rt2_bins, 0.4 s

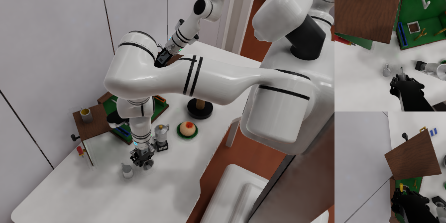R 473 -45 183, 51 29 -81, -86 9 -51, 26. L 319 234 53, 8 -7 -99, -36 -93 3, 30. Camera 6 583 849, 34 -56 -76, -85 -53 0

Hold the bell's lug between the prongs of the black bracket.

0 128 128 128 128 128 128 149 85 125 124 132 126 126 159
